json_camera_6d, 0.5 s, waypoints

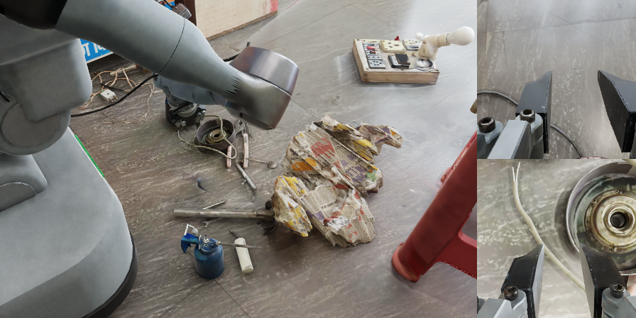R -127 -85 1354, 3 34 94, 95 -29 7, 25. L -108 -322 1422, 65 15 75, 54 60 -59, 31. Camera 1008, -1 -70 -72
{"right": {"position": [-0.127, -0.085, 1.354], "rotation": [-0.297, -0.894, 0.337, 0.954, -0.289, 0.074], "gripper": 0.025}, "left": {"position": [-0.108, -0.322, 1.422], "rotation": [0.536, -0.785, -0.310, 0.539, 0.601, -0.590], "gripper": 0.031}}

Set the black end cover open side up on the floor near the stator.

{"right": {"position": [-0.121, -0.078, 1.370], "rotation": [-0.309, -0.887, 0.342, 0.950, -0.301, 0.076], "gripper": 0.024}, "left": {"position": [-0.108, -0.322, 1.422], "rotation": [0.536, -0.783, -0.316, 0.531, 0.604, -0.594], "gripper": 0.030}}
